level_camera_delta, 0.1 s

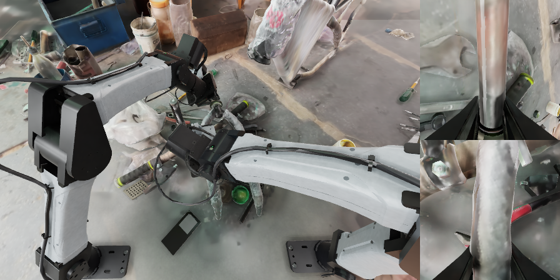R -5 494 199, -7 91 40, 98 -2 20, 28. L 16 462 420, 54 79 28, 80 -59 11, 27. Camera 551, 1 88 48, 100 -1 0

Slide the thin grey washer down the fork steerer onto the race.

R500501500500501501540 L503502497497502500533
